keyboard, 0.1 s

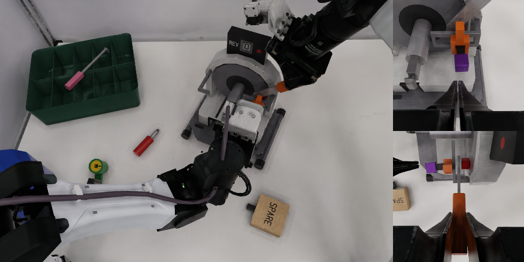R 156 444 363, -38 89 24, 45 -4 89, 16. L 76 541 316, 43 17 89, 90 -1 -44, 0. Camera 703, -5 86 50, 100 5 0

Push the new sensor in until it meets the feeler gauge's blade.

R> f2 w1 x16
